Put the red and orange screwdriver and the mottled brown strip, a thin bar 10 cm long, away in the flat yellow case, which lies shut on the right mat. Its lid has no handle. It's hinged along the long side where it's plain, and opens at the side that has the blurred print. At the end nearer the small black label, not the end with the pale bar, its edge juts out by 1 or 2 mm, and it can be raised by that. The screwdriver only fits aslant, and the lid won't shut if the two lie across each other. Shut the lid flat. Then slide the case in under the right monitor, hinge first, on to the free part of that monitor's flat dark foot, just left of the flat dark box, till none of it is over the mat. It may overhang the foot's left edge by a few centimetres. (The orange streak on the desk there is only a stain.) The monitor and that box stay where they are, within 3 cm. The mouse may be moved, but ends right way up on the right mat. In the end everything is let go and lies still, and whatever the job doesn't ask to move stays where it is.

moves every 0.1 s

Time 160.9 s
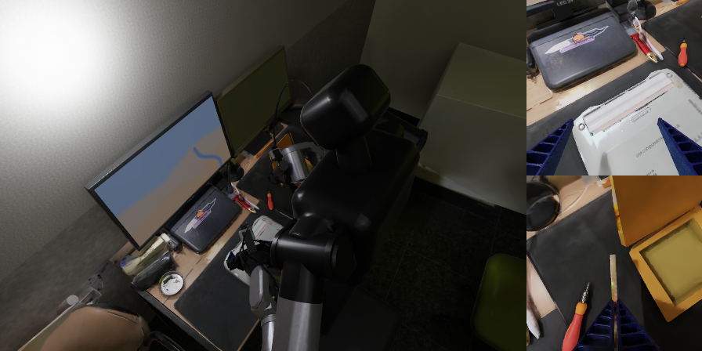C552 R515769455483585549593497538006e583712449 L482757373467562571591500542102e509692262

R522505516500519501495
R523505515499519501495
R523505515499519500495
R523506515500519500495
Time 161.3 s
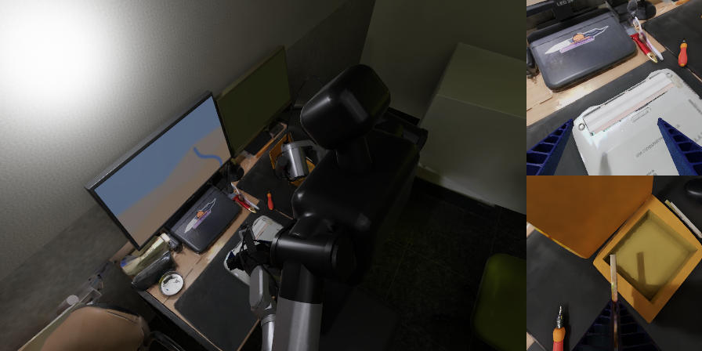C552 R524771462496585552599498511006e587712448 L482757373467562571591500542102e509692262

R523507515500519500495
R523507514500519500495
R524506515500519500495
R520503517501516500495e504490513
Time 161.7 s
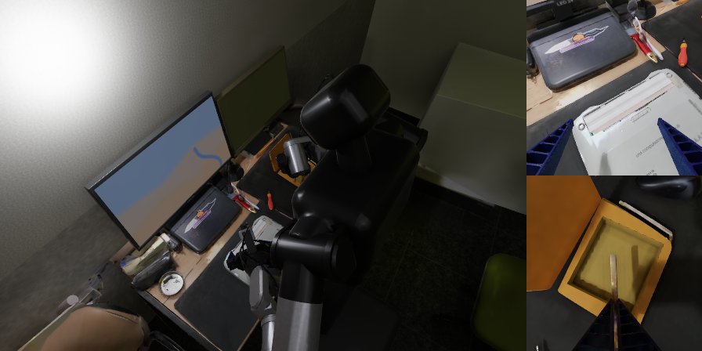C552 R533774468509586551599499483006e588709452 L482757373467562571591500542102e509692262

R516504512500514500495
R514503510500511500495
R507501507500506500495
R507502505500506500495
